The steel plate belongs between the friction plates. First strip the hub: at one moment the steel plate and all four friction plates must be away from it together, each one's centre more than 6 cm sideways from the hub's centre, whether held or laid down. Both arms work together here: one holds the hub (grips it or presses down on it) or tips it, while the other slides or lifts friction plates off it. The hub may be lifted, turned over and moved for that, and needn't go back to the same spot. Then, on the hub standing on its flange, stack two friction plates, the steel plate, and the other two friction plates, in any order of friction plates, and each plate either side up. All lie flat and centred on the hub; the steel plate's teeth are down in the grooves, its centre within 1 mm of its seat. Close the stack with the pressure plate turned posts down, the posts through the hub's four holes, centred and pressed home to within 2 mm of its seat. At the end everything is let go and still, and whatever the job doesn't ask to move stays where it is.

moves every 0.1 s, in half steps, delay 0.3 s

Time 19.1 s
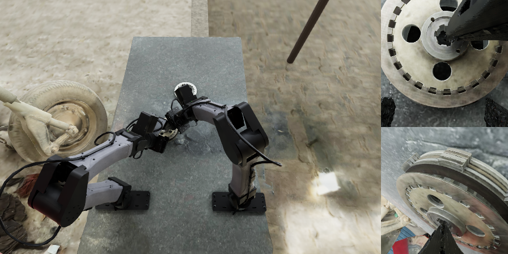C562 R476702354436577503554548431000 L469706342520588543590500457077

R504504499 L500508500
R504502499 L500508500
R504502499 L500508498
R504502499 L500508498
R504500499 L500506498
R504500499 L500506500
R504500499 L500506500
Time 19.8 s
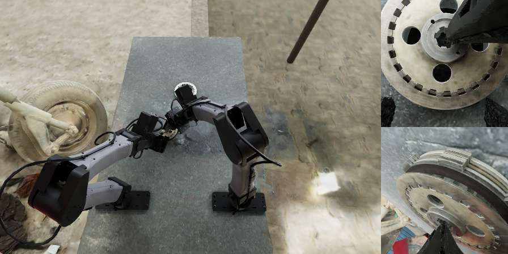C562 R476702354436577503554548431000 L469706342520588543590500457077

R504498499 L500506498
R504498499 L500504498
R504498499 L500506498
R502498498 L500506498
R502498498 L498506498
R502498498 L498506498
R502496498 L498506498
R502496498 L498506498
R502496498 L498506498
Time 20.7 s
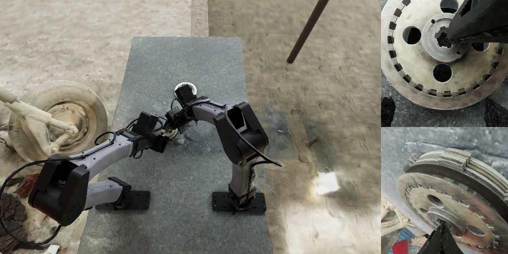C562 R476702354437577503554547431000 L469706342520588543590500457077

R502496498 L498506498
R500494498 L498504498
R500494498 L499488496498498500500
R500494498 L497470495498496500500
R500494498 L491456486
R500492498 L488442481
R500492498 L490420488509494496500
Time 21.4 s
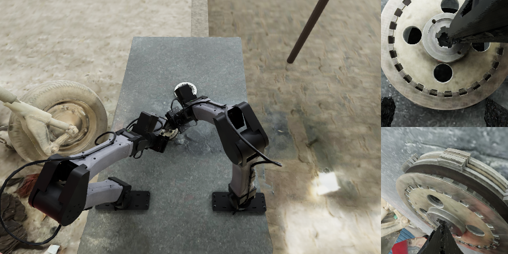C562 R476702354437578503554547430000 L469706342520588543590500457077

R500492498 L490410490514494493500
R498492498 L491418494514494493500
R498492498 L493428496511494494500
R498492498 L494452499507494495500
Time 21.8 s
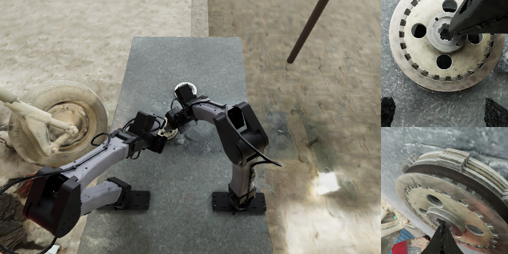C562 R476702354437578503554546430000 L467700340520587544590501457077

R498492498 L494466501505494497500
R498492498 L500492498500496500500
R498492498 L505510497498498502500
R500494498 L505512497
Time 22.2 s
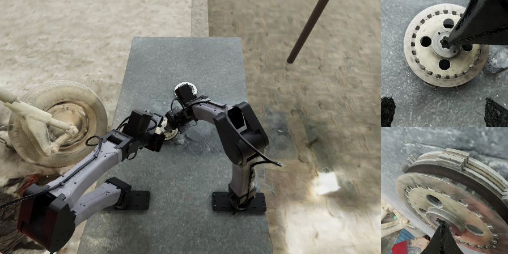C562 R476702354437578503554546430000 L467693340523584549590501457077

R498494498 L505520495494498501500
R498494500 L507522495496500501500
R498494500 L507514497
R498494500 L507514497498498500500
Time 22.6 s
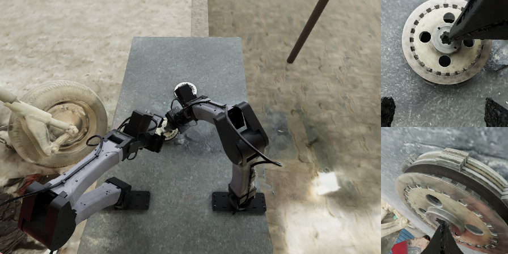C562 R476702354438578503555546430000 L467695339521586547590501457077

R498494500 L506510499498498500500
R498494500 L504512499
R498494500 L504514499498498500500
R498494500 L504506499
